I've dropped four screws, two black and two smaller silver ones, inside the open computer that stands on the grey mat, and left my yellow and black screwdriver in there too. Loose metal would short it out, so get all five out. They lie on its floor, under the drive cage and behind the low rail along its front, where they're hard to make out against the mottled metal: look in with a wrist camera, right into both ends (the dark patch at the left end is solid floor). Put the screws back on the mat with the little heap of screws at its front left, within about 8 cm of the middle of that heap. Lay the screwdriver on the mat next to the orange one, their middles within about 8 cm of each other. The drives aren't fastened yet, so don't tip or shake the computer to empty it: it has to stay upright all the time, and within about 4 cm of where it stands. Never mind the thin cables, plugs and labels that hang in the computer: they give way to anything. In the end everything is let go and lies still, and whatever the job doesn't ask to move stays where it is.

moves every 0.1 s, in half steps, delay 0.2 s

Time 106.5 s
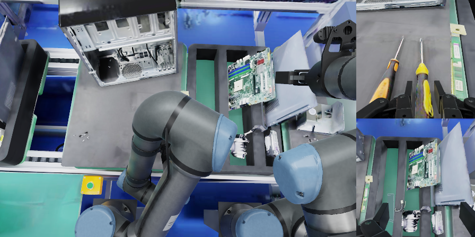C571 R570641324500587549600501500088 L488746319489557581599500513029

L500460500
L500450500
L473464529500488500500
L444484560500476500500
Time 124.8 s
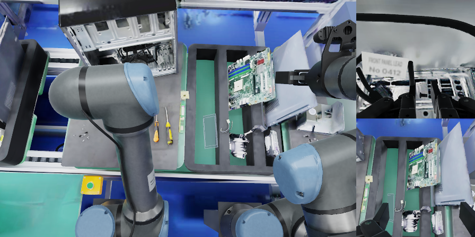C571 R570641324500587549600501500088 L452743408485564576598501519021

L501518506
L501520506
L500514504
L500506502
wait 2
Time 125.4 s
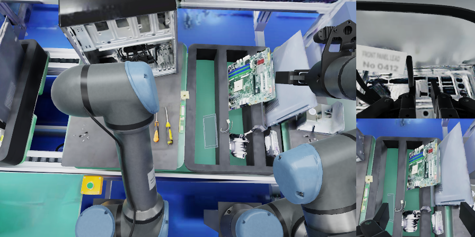C571 R570641324500587549600501500088 L452746409485564576598501519021

hold
L500500500500500500480
L502500500500500500480
L500500500500500500482
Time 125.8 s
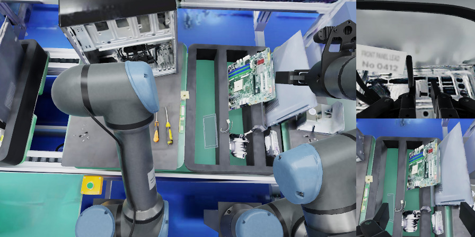C571 R570641324500587549600501500088 L452746409485563576598501519019

L500500500500500500491
L498500500500500500491
L498500500500500500491
L500492500
L500484500
L500480500
L500480500
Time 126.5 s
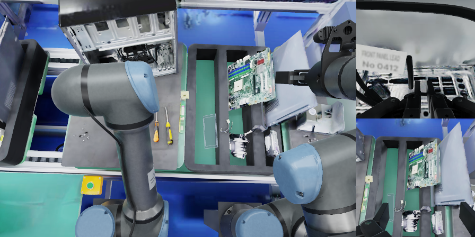C571 R570641324500587549600501500088 L452745409485564576598501520010

L500488500
L500492500
hold
hold
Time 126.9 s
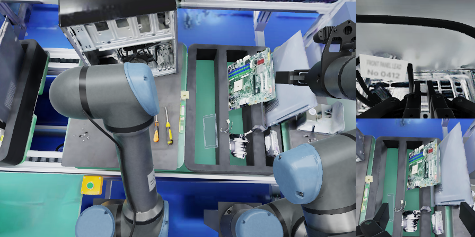C571 R570641324500587549600501500088 L452743409485564576598501520010

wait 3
L487498473
L476496448
L456494408
L446492391
L434490372
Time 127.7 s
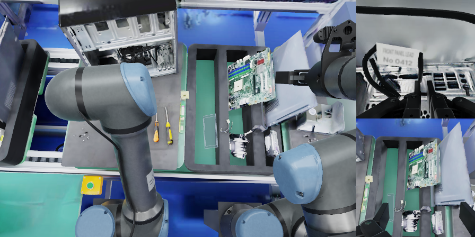C571 R570641324500587549600501500088 L448743401485564576598501519010

L429488369
L425486367
L423486368
L423494368481500496491
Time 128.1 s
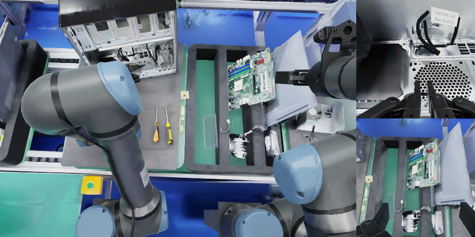C571 R570641324500587549600501500088 L434741374485564576598500519010

L425502363463500492491
L427506363449500490491
L427510363444498488491
L432514373447498490491
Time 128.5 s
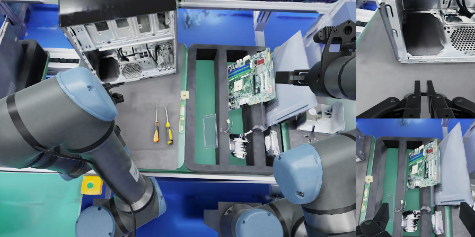C571 R570641324500587549600501500088 L420741349488580559598500519010

L437514382449500490491
L452522415467500494491
L463526440481500496491
L482530468
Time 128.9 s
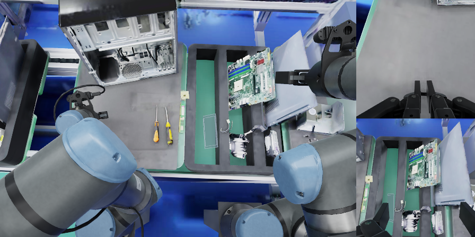C571 R570641324500587549600501500088 L411743331493593535598500520010

L490524479
L497512492
L498506496
hold
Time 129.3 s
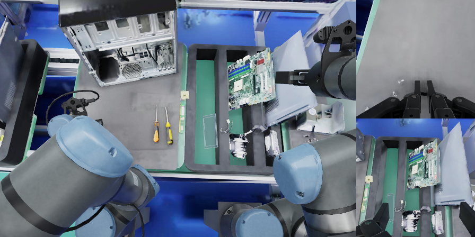C571 R570641324500587549600501500088 L408748326493594533598500520010

hold
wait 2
L500500502500500500514
L500498502500500500511
L500496502500500500511
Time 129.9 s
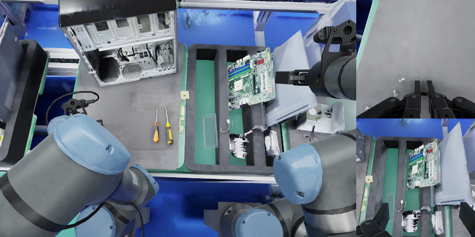C571 R570641324500587549600501500088 L408748326494594533598500520010

hold
L507474509
L514450521
L536446556515500504500
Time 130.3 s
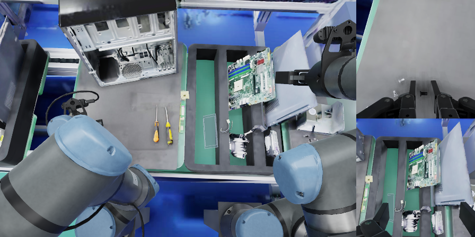C571 R570641324500587549600501500088 L409746327494594533598499520021

L555462582529500507500
L578488608543500509500
L585496613547500509500
L589506619547500509500
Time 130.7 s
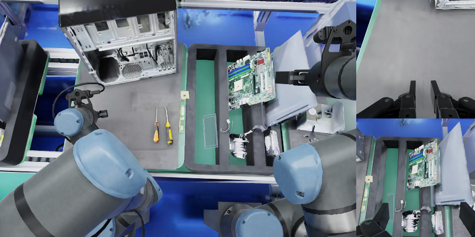C571 R570641324500587549600501500088 L417739340490588547598500520021

L587504617547500509500
L585506619539500508500
L585508617535500506500
L583508620519500504500
